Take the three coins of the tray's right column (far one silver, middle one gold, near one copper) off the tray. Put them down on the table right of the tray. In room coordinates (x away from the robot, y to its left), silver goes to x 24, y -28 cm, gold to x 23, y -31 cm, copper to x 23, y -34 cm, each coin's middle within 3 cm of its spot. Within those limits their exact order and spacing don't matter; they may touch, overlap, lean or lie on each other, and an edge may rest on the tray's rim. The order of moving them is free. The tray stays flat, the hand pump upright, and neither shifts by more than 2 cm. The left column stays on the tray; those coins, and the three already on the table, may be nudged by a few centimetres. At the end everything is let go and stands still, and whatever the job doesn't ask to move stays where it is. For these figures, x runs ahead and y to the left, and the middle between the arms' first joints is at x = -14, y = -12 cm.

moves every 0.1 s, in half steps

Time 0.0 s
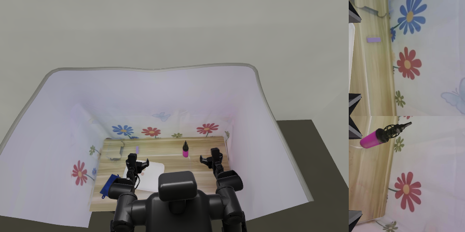C556 R550798370486557581598497518107e569793255 L433799363505556583600501493107e426794246

R509476515510504501500
R517452533520508502500
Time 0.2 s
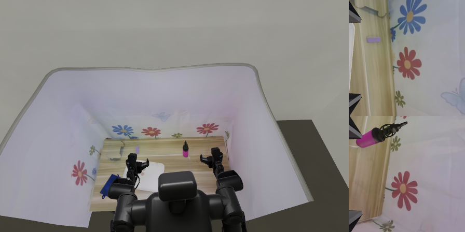C556 R551795372487553584599497517107e569793255 L433799363505556583600501493107e426794246

R528430542530512501500
R532414545534516501500e514496501
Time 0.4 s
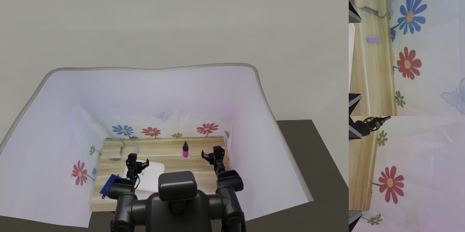C556 R553786376491542590599496512107e569793255 L433799363505556583600501493107e426794246

R529430531528514501500e522494500
R528444521522508500500
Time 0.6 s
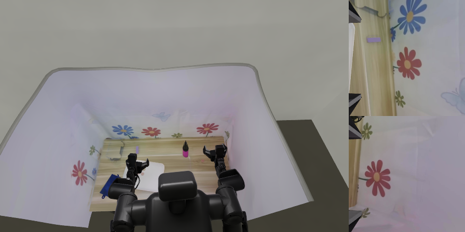C556 R556779380495532594600496507107e571793255 L433799363505556583600501493107e426794246

R515474509510504501500
R506494503
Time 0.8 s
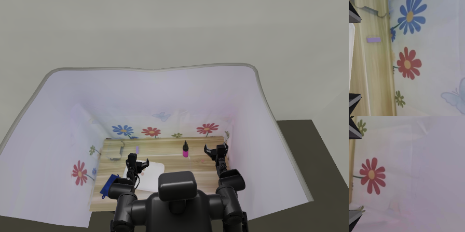C556 R557777380496530595600496506107e571792255 L433799363505556583600501493107e426794246

hold
hold
hold
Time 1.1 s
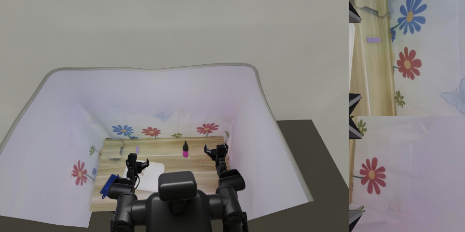C556 R557777380496530595600496506107e571792255 L433799363505556583600501493107e426794247

L500510498494500501460
L500520496490500501460
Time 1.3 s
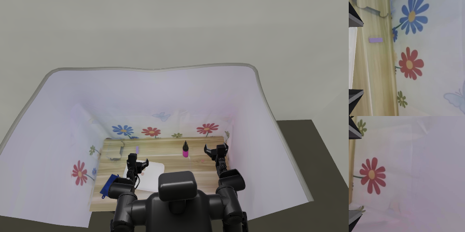C556 R557777380496530595600496506107e571793255 L433800362505559581600501493088e426795248

L499530494480500502460
L501542490470500501460
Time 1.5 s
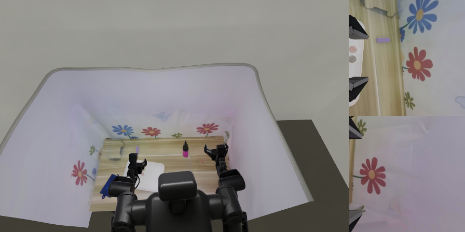C556 R557777380496530595600496506107e571793255 L434804361505565576600500493059e425796252

L501542494462500502470
L484556483446498505483e339454607
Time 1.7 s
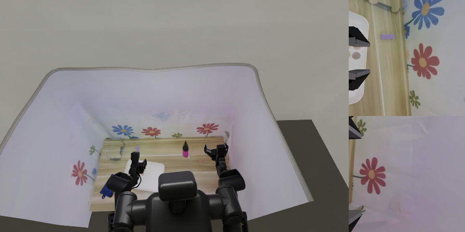C556 R558777380496530595600496505107e571793255 L436808361506570571600500492039e420795256

L482562476430496505495e315428622
L469568465416490506500e306404633
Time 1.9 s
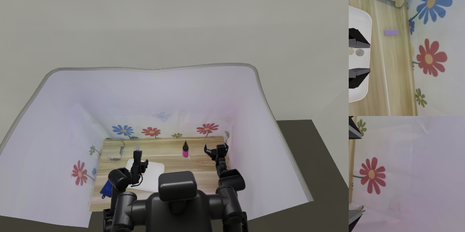C556 R558777380496530595600496505107e571793255 L439811362508575566599499489036e411793262

L456576454404476505500e302376633
L440586443394462506500e310352634
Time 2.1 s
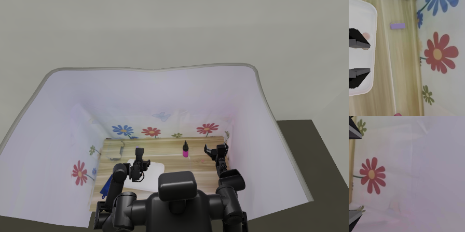C556 R558777380496530595600496505107e571793255 L442814361510583554599494491036e399787271

L426598437392448508500e342354619
L420600435399440512500e389374599
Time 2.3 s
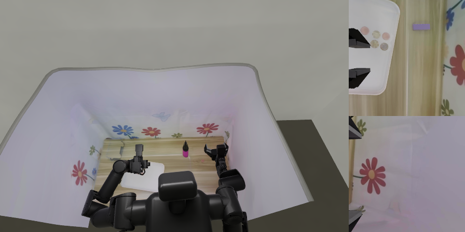C556 R558777380496530595600496505107e571793255 L438822356505597525599493509036e387776280

L435588450429440509500e447428553
L473564474464452501500
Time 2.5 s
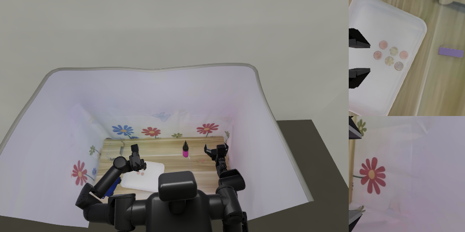C556 R558777380496530595600496505107e571793255 L431830352499600504595500530036e382770285

L500554480486458495500
L500556484496458498500
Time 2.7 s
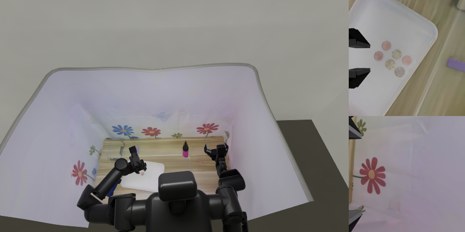C556 R558777380496530595600496505107e571793255 L431835351499600501589500545036e383771283

L500552484498466498500e495498484
L503548488498474498500e491492495
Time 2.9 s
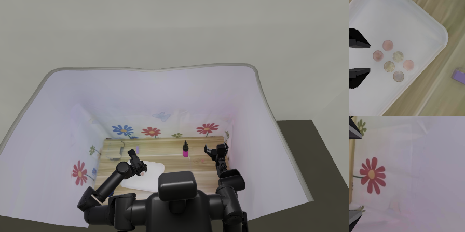C556 R558777380496530595600496505107e571793255 L432841350501600500583499555036e383772281

L495536492498486502500
L502528496500494500500
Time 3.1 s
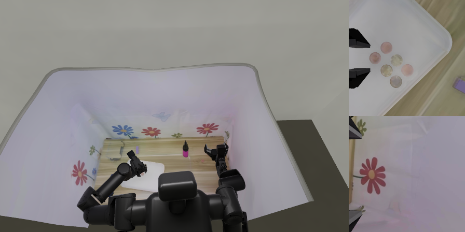C556 R558777380496530595600496505107e571793255 L431844349500600500581500559036e383772281

L502516498
L502506498e497494506
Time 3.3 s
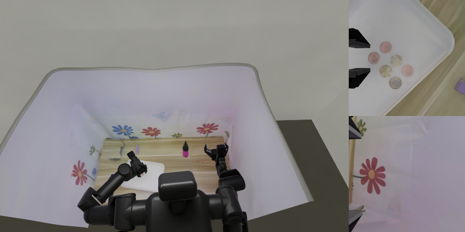C556 R558777380496530595600496505107e571793255 L432845349500600500581500559036e383772281

Le495492507
hold
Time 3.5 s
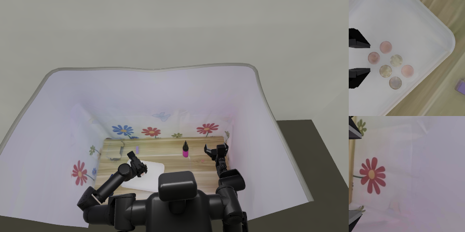C556 R558777380496530595600496505107e571793255 L431845349500600500580500559036e383771282

hold
hold
L498508502
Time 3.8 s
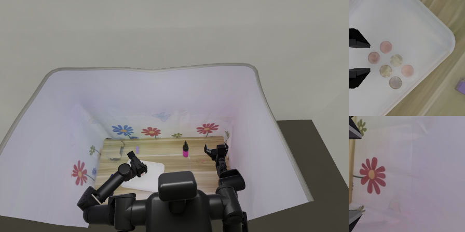C556 R558777380496530595600496505107e571793255 L431845349500600500580500559036e383771282

L496518504
L498524502
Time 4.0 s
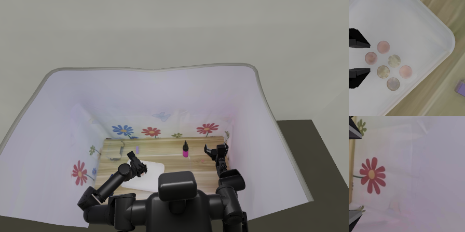C556 R558777380496530595600496505107e571793255 L431847350500600500580500560036e383772282

L502524500
L502520498e497492512
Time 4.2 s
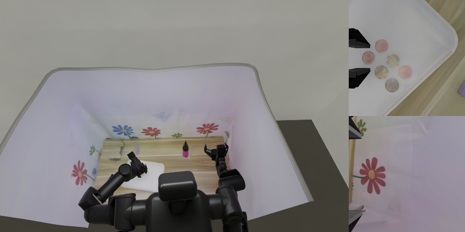C556 R558777380496530595600496505107e571793255 L431850349501600500580499560036e384772282

L500514498e493488515
L496508500
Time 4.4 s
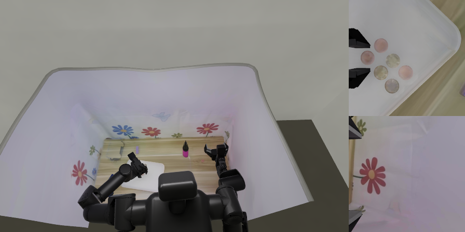C556 R558777380496530595600496505107e571793255 L431851349500600500581500559036e383771283

L498506500
L500504500500500500478
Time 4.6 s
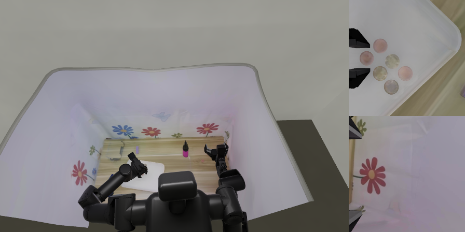C556 R558777380496530595600496505107e571793255 L431851349500600500580500559033e383771284

L500502500500500500478
L500502500500500500485e495490511
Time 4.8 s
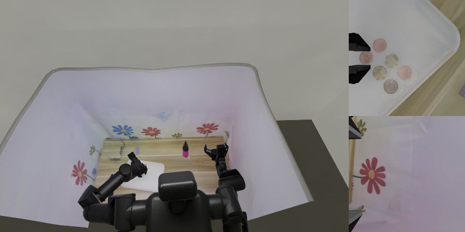C556 R558777380496530595600496505107e571793255 L431851350500600501580499560025e383770284

L500504498498500500490e493488513
L500502496498502502490
